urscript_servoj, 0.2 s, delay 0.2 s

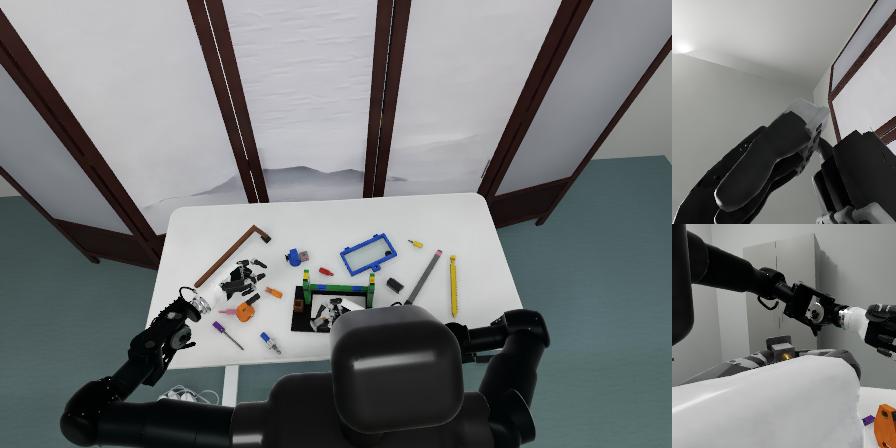R joints 55 -27 -8 111 -28 -30 26, 259 77 239, -35 90 24, 93 38 -5, 16, tips -18 142 184, -14 177 188, -25 143 149, -46 148 144, -68 151 138. L joints -31 71 -31 -98 8 -16 -15, 393 214 267, 15 -90 41, 94 0 -33, 24, tips 44 119 189, 45 183 194, 49 130 148, 69 134 140, 89 138 129. Camera -104 41 1182, 57 -2 -82, -4 -100 -1
servoj([0.9604, -0.4673, -0.1373, 1.9322, -0.4925, -0.5239, 0.4582]) # right
rq_move(213) # right
set_thumb([-0.018, 0.142, 0.184]) # right
set_index([-0.014, 0.177, 0.188]) # right
set_middle([-0.025, 0.143, 0.149]) # right
set_ring([-0.046, 0.148, 0.144]) # right
set_little([-0.068, 0.151, 0.138]) # right
servoj([-0.5340, 1.2322, -0.5453, -1.7089, 0.1309, -0.2736, -0.2541]) # left
rq_move(191) # left
set_thumb([0.044, 0.119, 0.189]) # left
set_index([0.045, 0.183, 0.194]) # left
set_middle([0.049, 0.130, 0.148]) # left
set_ring([0.069, 0.134, 0.140]) # left
set_little([0.089, 0.138, 0.129]) # left

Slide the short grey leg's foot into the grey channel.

servoj([1.0283, -0.4707, -0.2362, 1.7450, -0.8601, -0.5169, 0.4509]) # right
rq_move(255) # right
rq_move(175) # left
set_index([0.045, 0.182, 0.194]) # left
